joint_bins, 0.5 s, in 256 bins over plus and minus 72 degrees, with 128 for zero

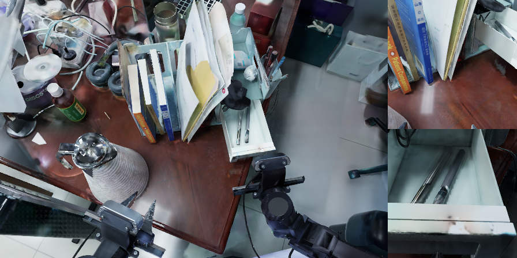R joints 39 62 21 14 41 18, 303 -193 109, 92 -6 -39, -6 -100 1, 0. L joints -44 46 29 0 -8 0, 253 95 201, 76 -56 -32, -59 -80 -2, 41. Camera 151 8 779, 38 -8 -92, -22 -97 0

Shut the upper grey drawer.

111 154 136 156 114 116 0 128 128 128 128 128 128 122
